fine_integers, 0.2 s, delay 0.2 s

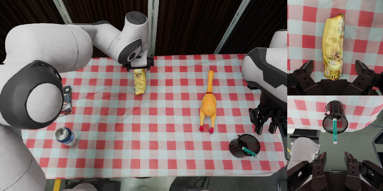R 284 -406 236, -64 -10 -76, 15 -99 0, 38. L 590 60 87, -1 2 -100, -13 99 2, 85. Camera 108 -2 899, 39 3 -92, 5 -100 -1
28352,-40632,23633,28929,2140,-10603,3813,58989,6003,8715,2022,-31279,-293,8479

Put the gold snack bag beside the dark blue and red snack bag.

28346,-40631,23640,28931,2142,-10607,3823,58787,5715,3284,2012,-31305,17,8500
